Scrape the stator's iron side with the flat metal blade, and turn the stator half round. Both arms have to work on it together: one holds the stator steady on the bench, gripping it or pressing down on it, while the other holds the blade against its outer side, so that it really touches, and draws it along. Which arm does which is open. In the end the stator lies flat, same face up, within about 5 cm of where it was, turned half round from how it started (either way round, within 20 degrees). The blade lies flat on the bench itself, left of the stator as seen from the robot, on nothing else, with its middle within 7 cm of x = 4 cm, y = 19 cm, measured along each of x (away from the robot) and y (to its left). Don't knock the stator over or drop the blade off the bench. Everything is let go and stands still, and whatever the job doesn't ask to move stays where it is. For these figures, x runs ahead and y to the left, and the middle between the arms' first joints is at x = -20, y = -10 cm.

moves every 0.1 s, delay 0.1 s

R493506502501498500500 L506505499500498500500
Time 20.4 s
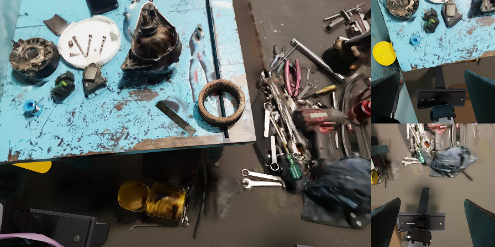C568 R592565297507588546599499488087 L415565317506589546599499489087

R485513505502495500500 L511510499500496500500
R476519508503493500493 L519515498501492500494
R469519507505491501493 L525515495502489500494
R468519507505492501500 L526515493502487500500
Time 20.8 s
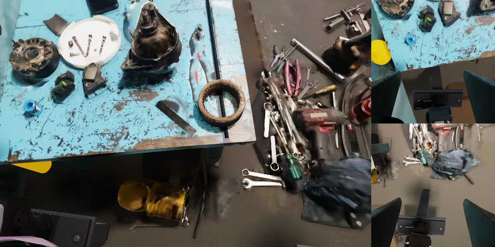C568 R587571299503588547600499495083 L419571318505590543600498491083

R468520506505492502494 L526517494503484500495
R467521508505492502494 L527520496503482500495
R467523507505492502500 L528521495502481500500
R477513504504496502500 L516511497503484499500
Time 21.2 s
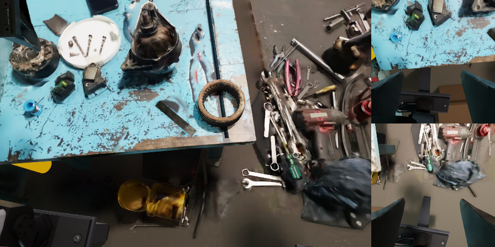C568 R577580303497586552600500507075 L430580316500591542600500500077

R478513503504496502495 L516511498504483499494
R474515508506494502495 L521514499505483500494
R468521508505492502500 L529520497503483500500
R478514503503495501500 L518512499503485499500
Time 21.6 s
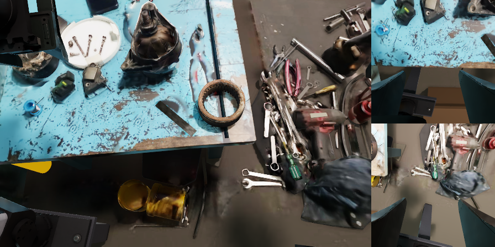C568 R568587305491583555599500516071 L438587314495591541599500512072

R478514504503495501494 L517515502503484499495
R475515508505494502494 L522520502503483500495
R469521509505492502500 L530526500502483501500
R479514503502496502500 L520519502502486500500
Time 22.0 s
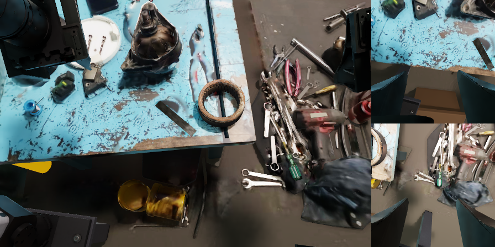C568 R560594308485581557597500525065 L446593313490591540597500524067

R481512503502496502500 L519517503503485500495
R480513507503496502500 L522519503503484500495
R475518507503494501500 L530526501502483500500
R483514504501496501500 L520520502502486500500
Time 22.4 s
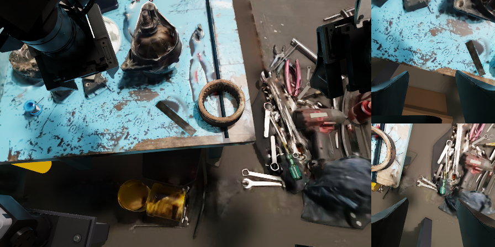C568 R553599310480578559595500532065 L454600312484591538594501535063

R490510502500499501495 L520518502503486500494
R493506503501500501495 L524519502504485499494
R491506504 L532525501504484500500
R494505502 L523518503504487499500
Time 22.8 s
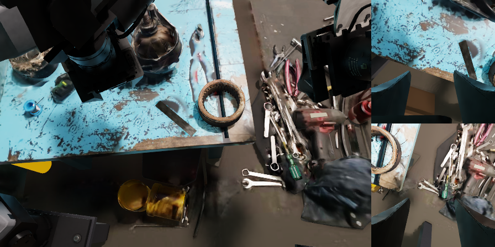C568 R549602310477578559593500536061 L461608310479591535589503546058

R497503501 L523516504504486499495
R499501502 L527516505505485498495
R498501502 L535522504504485499500
R498501502 L528511506505488498500
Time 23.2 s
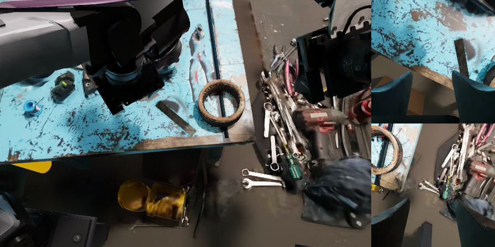C568 R548603310477578558593500537061 L468617309473591530583506556053

R498501502 L528508508506488497495
L529506509507488496495
L531510507506488497500
L527510506505489498500
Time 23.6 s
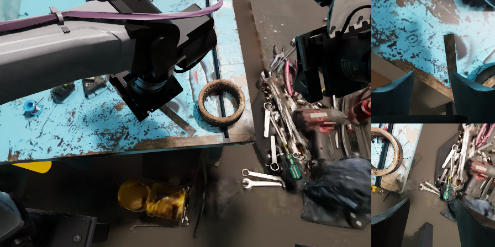C568 R548603311477578559593500536061 L476623308470591528577505564049

L521504507505491498500
L518501506504493497500
L517500506504494497500
L517501505504495498500
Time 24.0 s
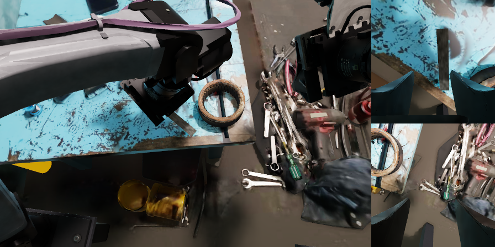C568 R548603311478578559594500535061 L480628308468591527571505570049

L517501504503496498500
L514499504503497498500
L514498505503497498500
L515498504503497498500
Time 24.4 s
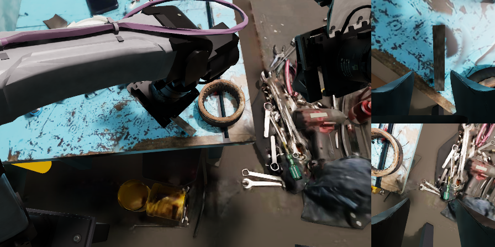C568 R548603311478578559594500535061 L482630308467591526569504573049

L516500504502497498500
L513499503502498498500
L511497504502498498500
L510496503502499498500
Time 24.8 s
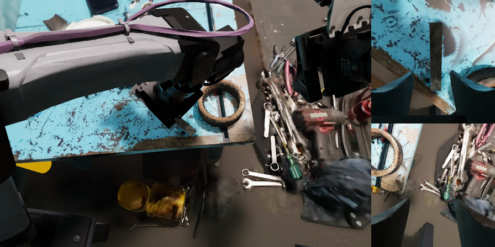C568 R548603311478578559594500535061 L484631309466590526567504574049

L510496503502499498500
L510496503502500498500
L510496503502500498500
L507496503
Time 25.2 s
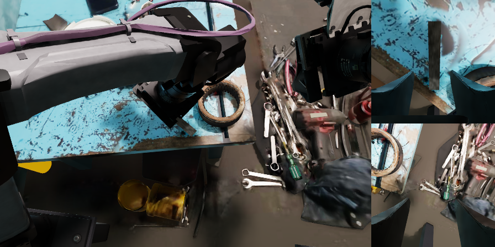C568 R548603311478578559594500535061 L485630309466591526566503575049

L504498502
L501499501
hold
hold
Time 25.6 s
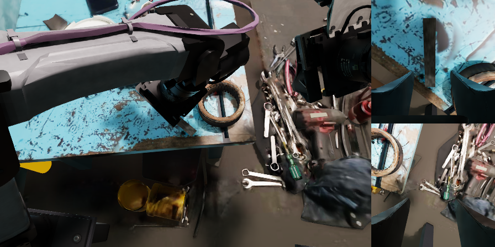C568 R548603311478578559594500535061 L487630309468591527566502575049

L500507500500500500494
L499513499500500500494
L498513498
L494516496
L492519494498500503500
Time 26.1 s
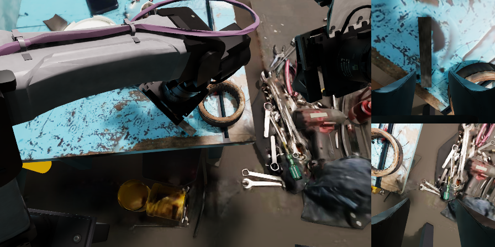C568 R548603311478578559594500535061 L488631310469591528566500575043

L491520493498500503500
L491518493498500503500
L491517493498500503495
L492516494498500502495
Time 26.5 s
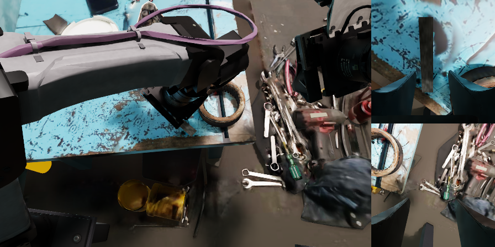C568 R548603311478578559594500535061 L487634310468591528566500575042

L492517494
L491517494498500503500
L491515494498500503500
L492512494498500503500
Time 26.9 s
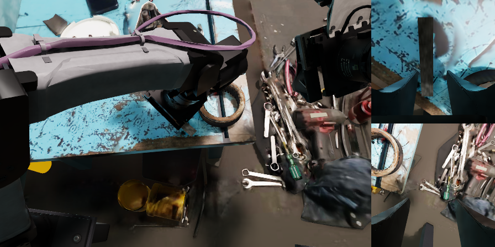C568 R548603311478578559594500535061 L487637309468591528566500575039

L492509494
L493508494
L493508495
L493508495
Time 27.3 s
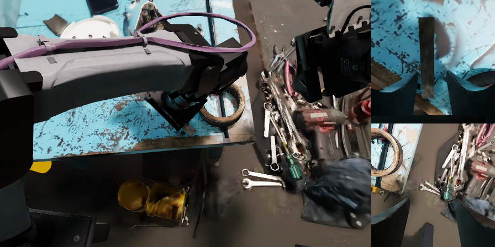C568 R548603311478578559594500535061 L487638309468591527566501575039

L494506496
L496504498
L496503498
L496503498
L496504498
L496503498
L496503498
L496503498
L496503498
L496503498
L496503498
L496503498499500500470
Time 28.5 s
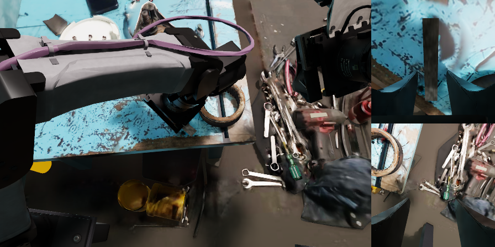C568 R548603311478578559594500535061 L486639308467590527566502575039

L496503498499500500471
L494503495498501501484
L493503494497501502492
L494503495498501502492
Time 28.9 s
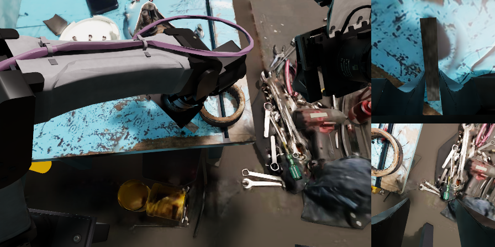C568 R548603311478578559594500535061 L487639309468590529566499575018

L495503495498501502492
L495503495498501502490
L496503496
L496503497
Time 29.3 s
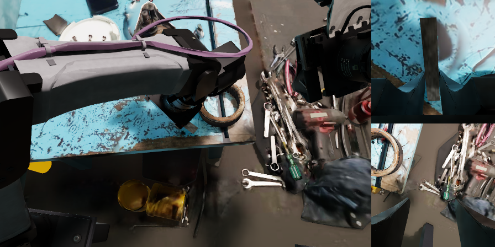C568 R548603311478578559594500535061 L487639309468590528566500575018

L497503497
L497503496
L497503497
L497503497
L497503497
L497503497
L497503497
L497503497
L497503497
L497503497
L498492498
L499482498
R491507502 L504475497499506500490
R481515505 L514468500502511495490
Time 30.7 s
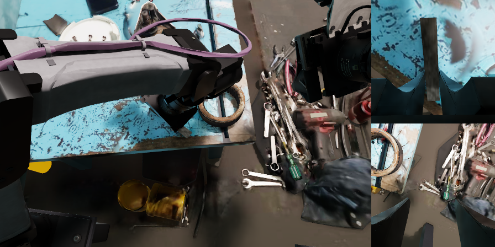C568 R547603311477577559593500536061 L483638306463589524566507575018

R473524505 L520469499504515493490
R472529505 L520470497504517492490
R472529505498503500500 L517476495504517492490
R484519504499504500500 L512481498504513494490
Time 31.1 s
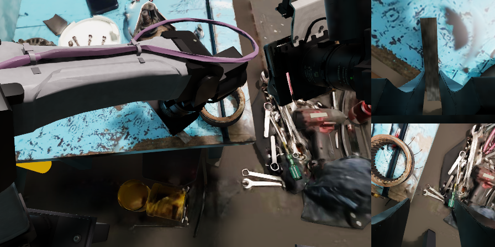C568 R537611314475577559592500540061 L484635303466590527575508565018

R484519504499505500500 L511483497503513495490
R480520507500505500500 L512483496504515494490
R475524507499504500500 L513483495504516494490
R485519503498504499500 L512481498504512494490
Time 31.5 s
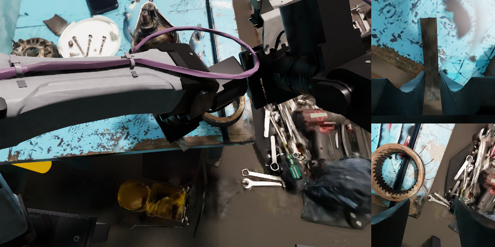C568 R529618315475577559592500540061 L485636299471591531584509554018

R490513503499505500500 L513482497504515494490
R490508506501505500500 L513483494504519494490
R492506505501504500500 L513483495504516494490
R497503503500503500500 L513482495503518495490
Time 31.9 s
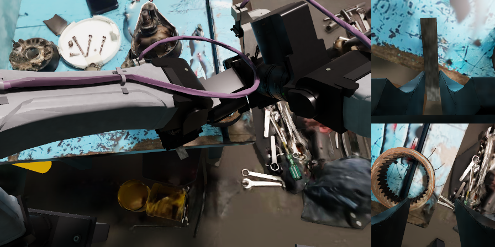C568 R524623316476578558592500539061 L485636296477591534591508541018

R500497504501503501500 L513483495503520494490
R501496505501503501500 L512483497503517494490
R501496505501503501500 L512483496503519494490
R501496505501503501500 L514484498503520494490
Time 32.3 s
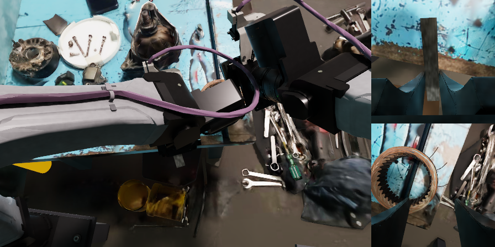C568 R523624315477579557592500538061 L486636292483591537597508525018

R501496505 L513483498503517495490
R500496504 L513483498502519495490
R499496504 L514484499503521494490
R499496503 L513484499502525494490
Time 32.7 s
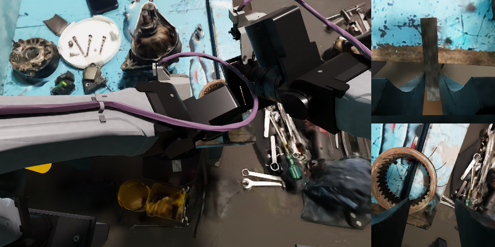C568 R523624316478579558593500536061 L486637290490592539599507507018

R498496503 L513484499502526494490
R498496503 L512484501502527494490
R499497502 L512484502502528495490
L512484503502528495490
